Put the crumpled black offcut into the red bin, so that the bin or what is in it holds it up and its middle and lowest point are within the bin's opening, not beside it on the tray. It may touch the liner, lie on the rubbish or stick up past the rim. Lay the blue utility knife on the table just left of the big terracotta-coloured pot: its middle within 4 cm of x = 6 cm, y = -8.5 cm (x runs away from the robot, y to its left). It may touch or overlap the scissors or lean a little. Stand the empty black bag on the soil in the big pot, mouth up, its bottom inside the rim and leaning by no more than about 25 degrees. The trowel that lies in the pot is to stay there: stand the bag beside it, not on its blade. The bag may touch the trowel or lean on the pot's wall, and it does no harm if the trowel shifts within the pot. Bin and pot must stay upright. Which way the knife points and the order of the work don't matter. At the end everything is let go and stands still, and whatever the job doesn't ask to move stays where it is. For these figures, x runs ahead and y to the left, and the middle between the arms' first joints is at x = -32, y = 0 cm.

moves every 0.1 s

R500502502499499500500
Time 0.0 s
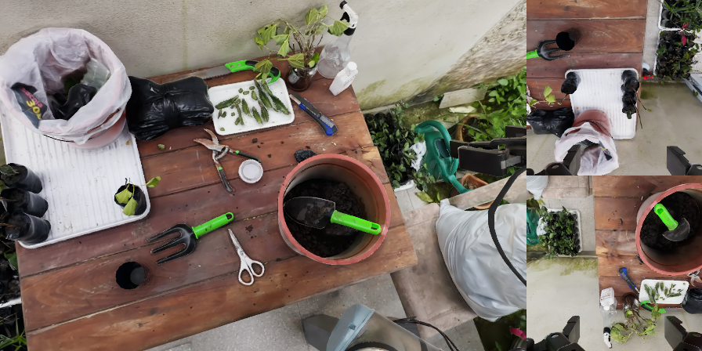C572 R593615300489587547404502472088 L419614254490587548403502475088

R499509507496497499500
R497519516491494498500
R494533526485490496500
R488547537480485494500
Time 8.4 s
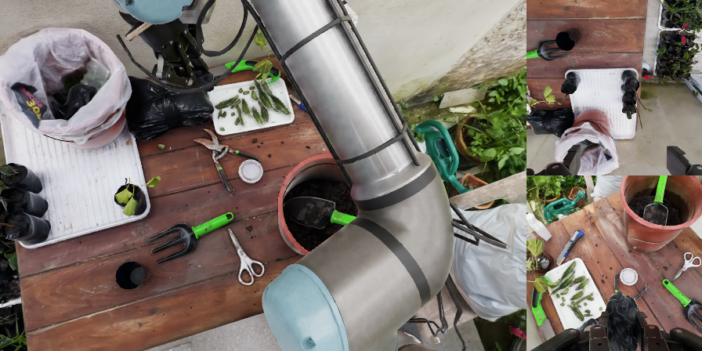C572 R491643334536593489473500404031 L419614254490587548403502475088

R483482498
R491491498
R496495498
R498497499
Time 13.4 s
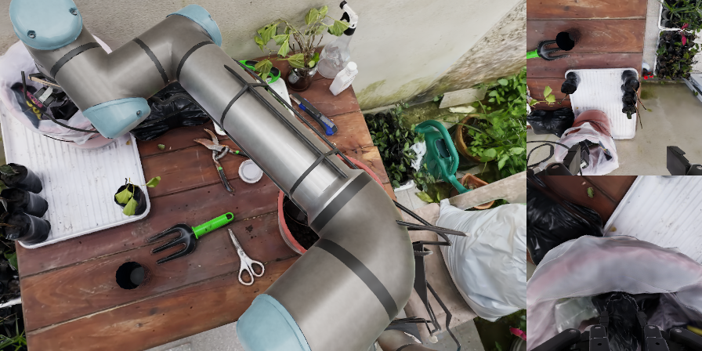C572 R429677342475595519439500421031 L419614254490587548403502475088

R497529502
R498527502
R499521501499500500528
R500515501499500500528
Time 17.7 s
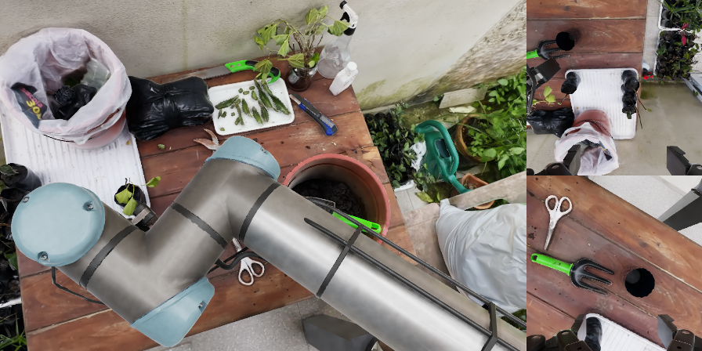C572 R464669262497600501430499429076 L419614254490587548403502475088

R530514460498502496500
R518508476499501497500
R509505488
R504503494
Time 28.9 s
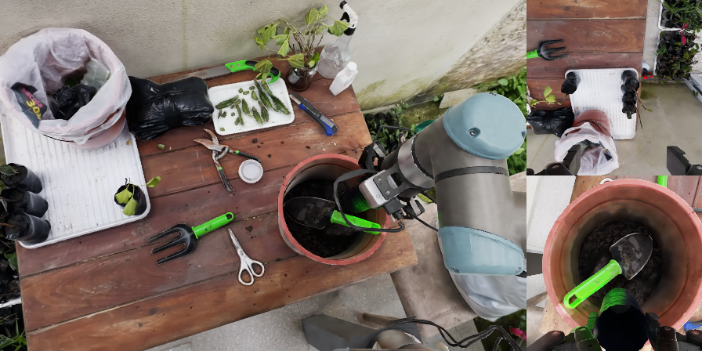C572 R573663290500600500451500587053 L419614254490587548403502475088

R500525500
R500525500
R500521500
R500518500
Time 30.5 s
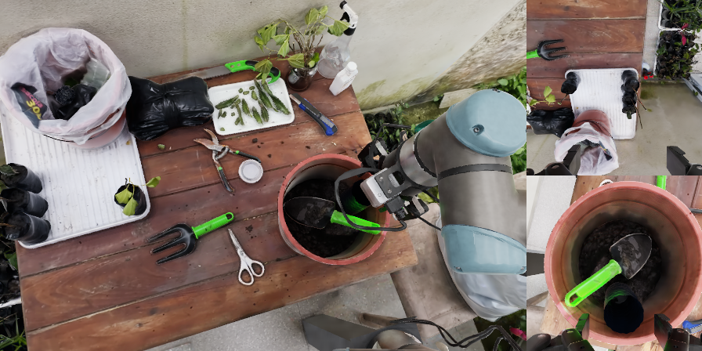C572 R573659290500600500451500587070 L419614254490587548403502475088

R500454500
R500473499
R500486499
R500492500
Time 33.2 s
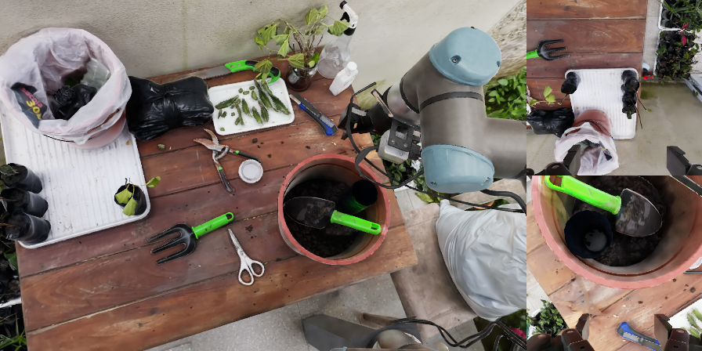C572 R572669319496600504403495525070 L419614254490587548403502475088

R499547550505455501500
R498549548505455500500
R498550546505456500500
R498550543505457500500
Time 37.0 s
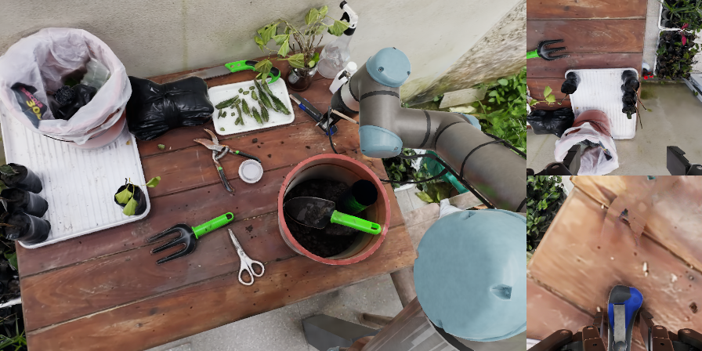C572 R569719351489599509434499425038 L419614254490587548403502475088

R500501500500500500460
R500501499500500500467
R500501499500500500467
R500501499500500500467
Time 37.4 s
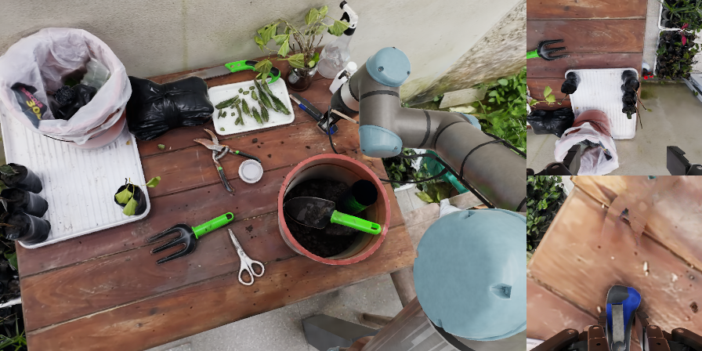C572 R569719351489599509434500425033 L419614254490587548403502475088

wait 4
R496481493
R492461488500499500490
R481442484500492500490
R471429483500485500490
R461423484500479500490
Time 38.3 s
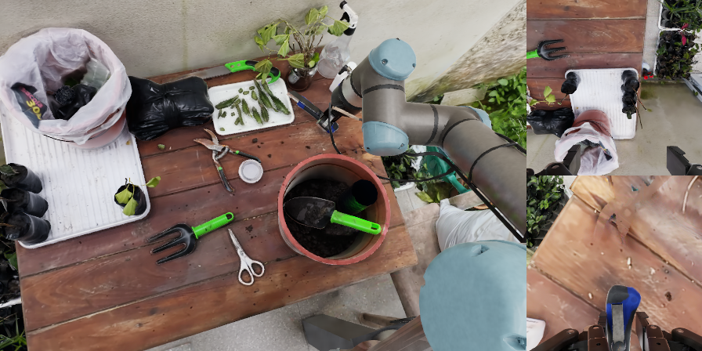C572 R566707348489599508438499421033 L419614254490587548403502475088

R455421485500475500490
R464439488501480500490
R462439488501479500490
R460438488501478500490
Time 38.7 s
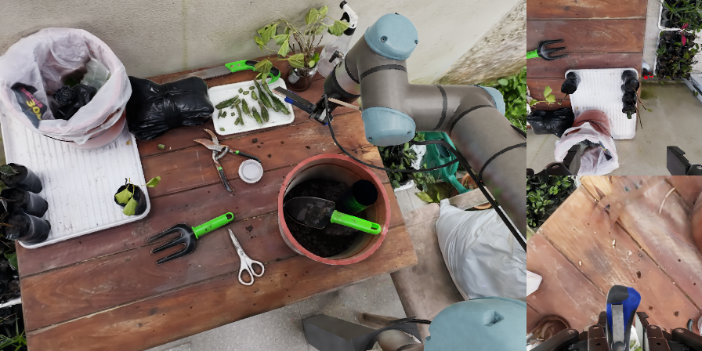C572 R556691345488599506454499411033 L419614254490587548403502475088

R455432488500476500490
R451426487500474500490
R462441489500480500490
R461440489500479500490
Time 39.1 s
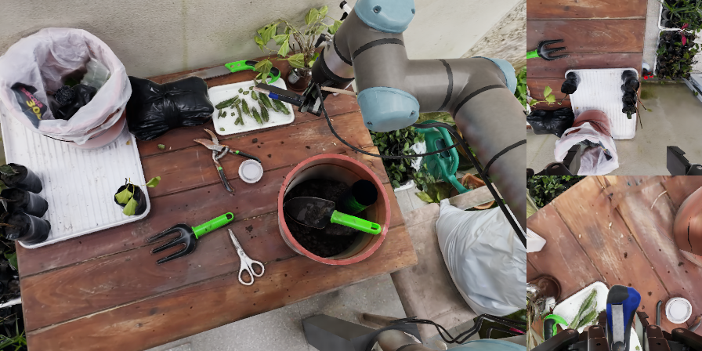C572 R545676342487599503472499404033 L419614254490587548403502475088

R460438488501478500490
R456432487501476500490
R452426486501474500490
R462442489500480500490
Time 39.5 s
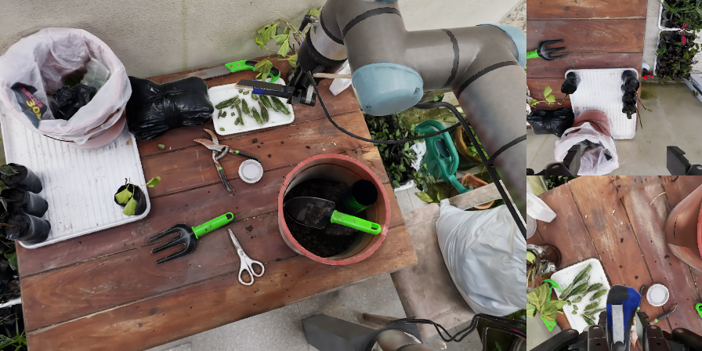C572 R535661339487599501490499400033 L419614254490587548403502475088

R461440489500479500490
R460438488500478500490
R456434488500476500490
R452429487500474500490
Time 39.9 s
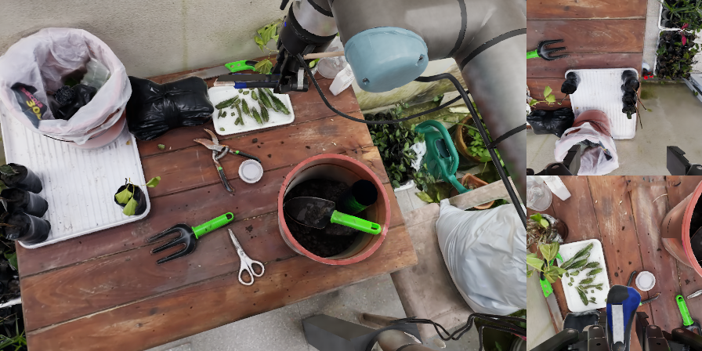C572 R526646337487599498509499400033 L419614254490587548403502475088

R463445489500480500490
R474461492500486500490
R486478495500492500490
R493489497500496500490
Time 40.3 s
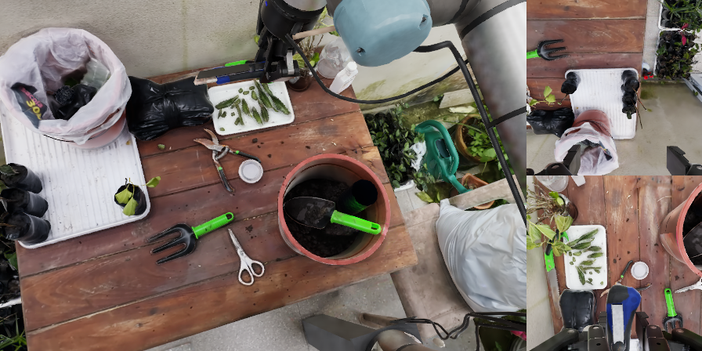C572 R518635335487599496522499402033 L419614254490587548403502475088

R497494498
R499497499
hold
hold
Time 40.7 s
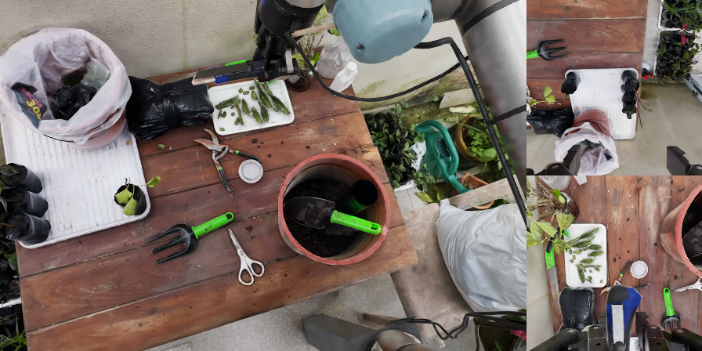C572 R518634334487599496523499403033 L419614254490587548403502475088

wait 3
R500503500500499500490
R499510499500496500490
R498520497501490499490
R496532494501484498490
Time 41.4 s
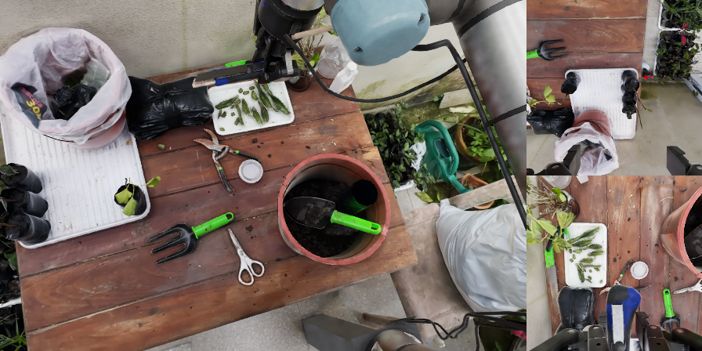C572 R517636334487599496527499404033 L419614254490587548403502475088

R494545490501477496490
R494557485501470495490
R493568481500464494490
R494578476500459494490
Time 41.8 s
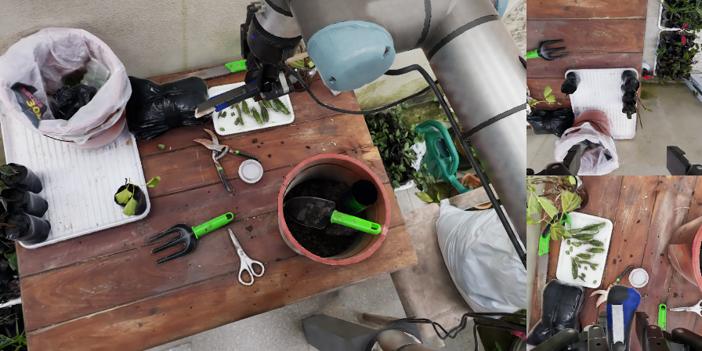C572 R516649331492600494548499412033 L419614254490587548403502475088

R495585470499455493490
R496590465499451493490
R499593459498449493490
R501594454497447493490
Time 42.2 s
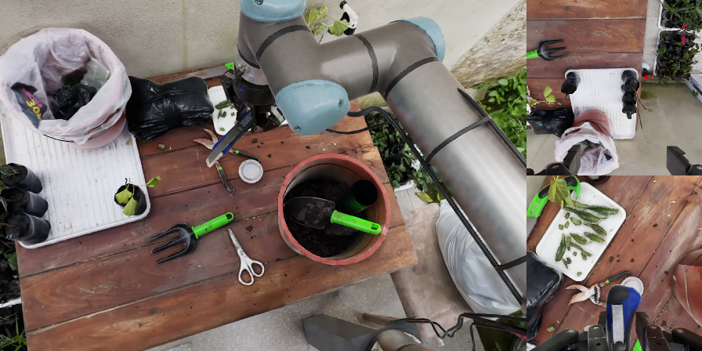C572 R515669324500600492578495437033 L419614254490587548403502475088

R505593450496447493490
R508589447495448493490
R510584446494449493490
R513577446494452494490
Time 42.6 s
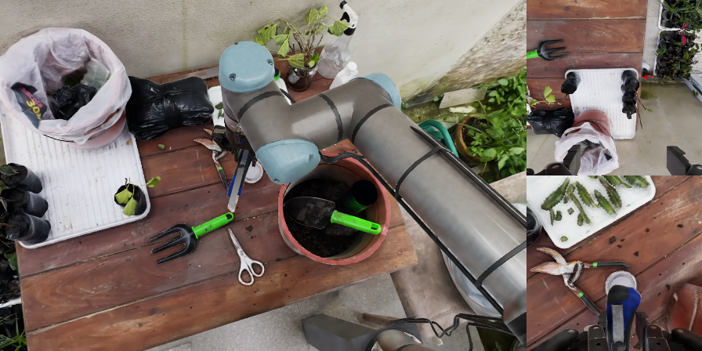C572 R516691311510599491596488476033 L419614254490587548403502475088

R514570448494456494490
R515561452494460495490
R514551457495466496490
R513540465495472496490
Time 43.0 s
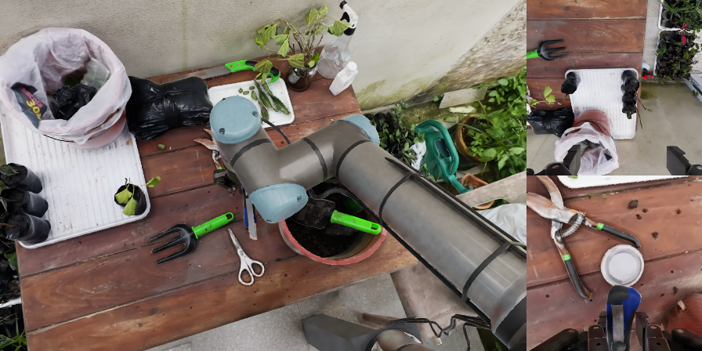C572 R520706300517598491598484510033 L419614254490587548403502475088

R510529474496480497490
R507519483498487498490
R504511490499493499490
R502506495499496499490
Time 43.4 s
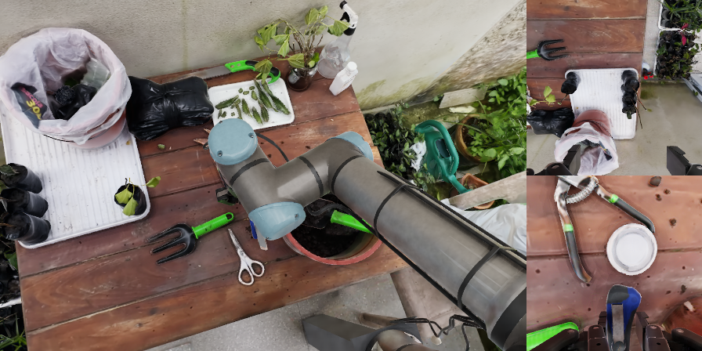C572 R521711295520598491596483524033 L419614254490587548403502475088

R501503497
R501502499
hold
hold
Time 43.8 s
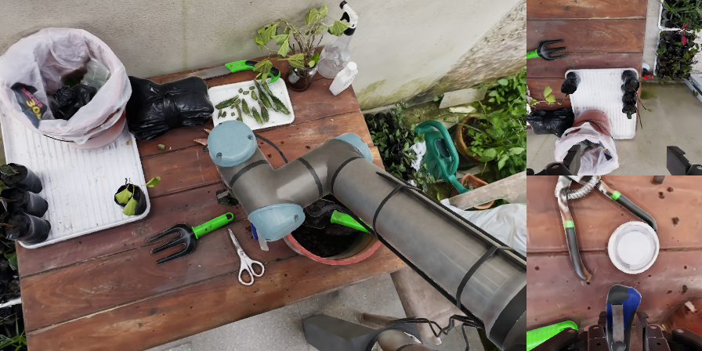C572 R522712295521597491595482525033 L419614254490587548403502475088

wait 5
R500505500
R501511499
R501512499
R502513498
R502512498
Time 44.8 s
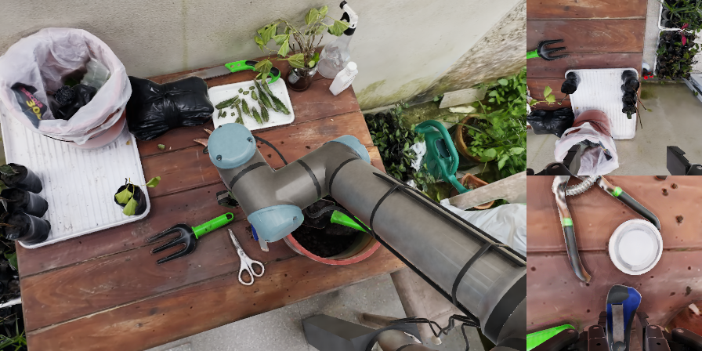C572 R522714294521597491595482525033 L419614254490587548403502475088

R502509498500500500515
R502506499500500500515
R502503499500500500515
R501502499500500500515
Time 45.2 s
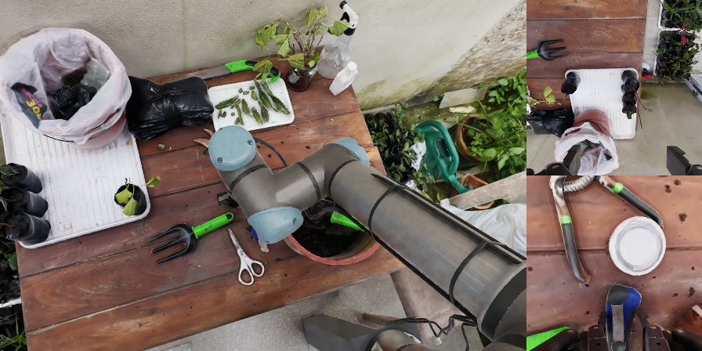C572 R522716294521597491595482525041 L419614254490587548403502475088

R501499500500500500514
R500498500
R497477501
R494456503
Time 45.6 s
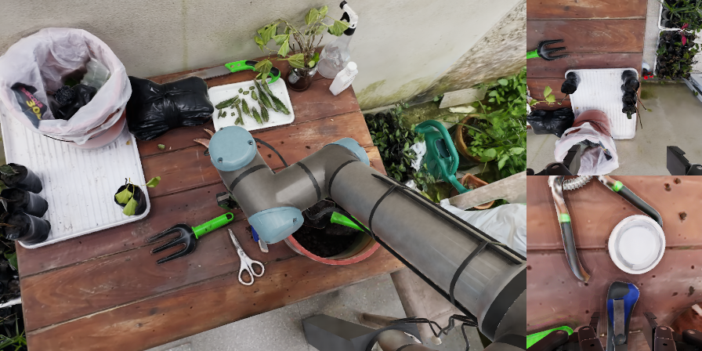C572 R522715294521597490595482525048 L419614254490587548403502475088

R490435506
R486422508
R488436507
R491454504
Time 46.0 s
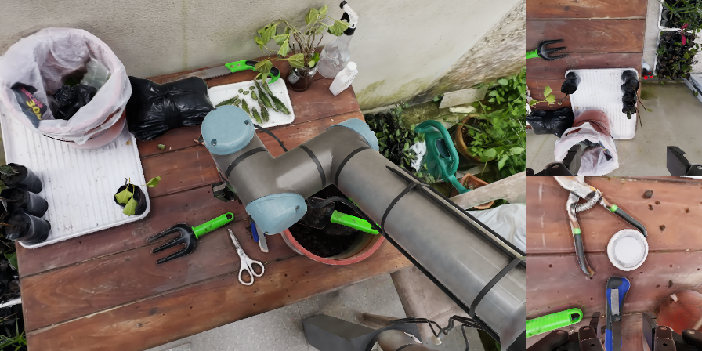C572 R520700296521597490595482525048 L419614254490587548403502475088

R494473502
R497485501
R498492500
R498495500
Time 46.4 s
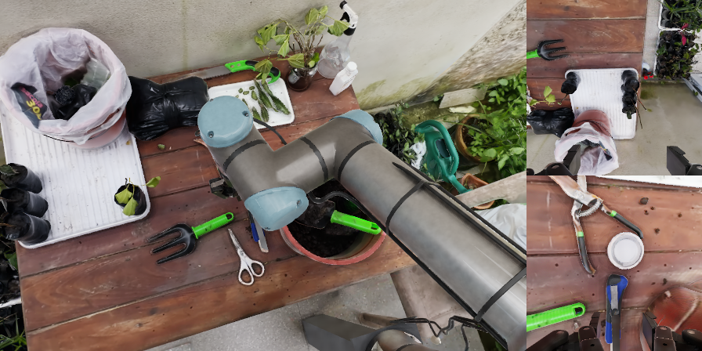C572 R519695296521597490595482525048 L419614254490587548403502475088

R499497500
hold
hold
hold
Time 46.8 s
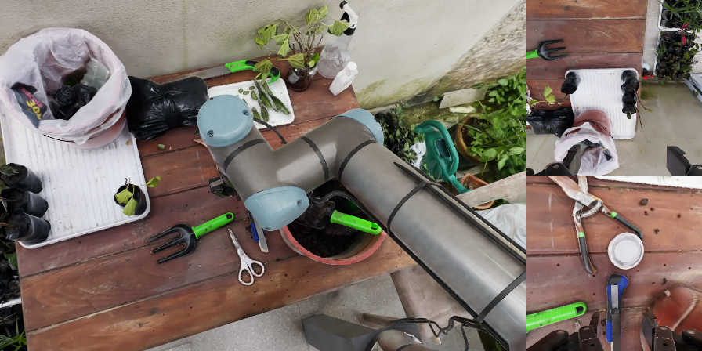C572 R519694296521597491595482525048 L419614254490587548403502475088

hold
hold
hold
hold
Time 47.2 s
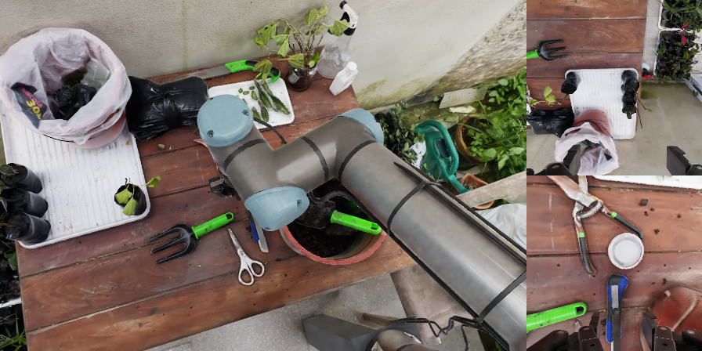C572 R519694296521597491595482525048 L419614254490587548403502475088

hold
hold
hold
hold
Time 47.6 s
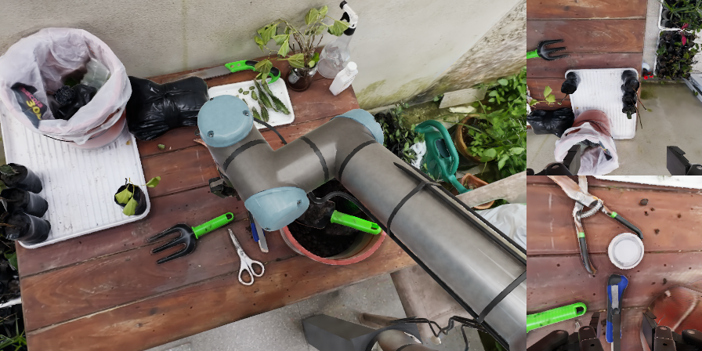C572 R519694296521597491595482525048 L419614254490587548403502475088

hold
hold
hold
hold
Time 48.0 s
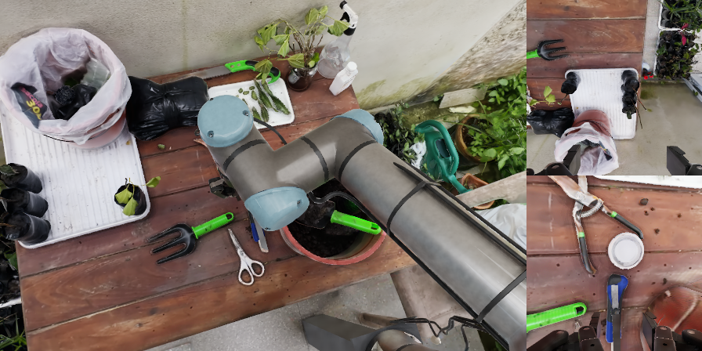C572 R519694296521597491595482525048 L419614254490587548403502475088

done
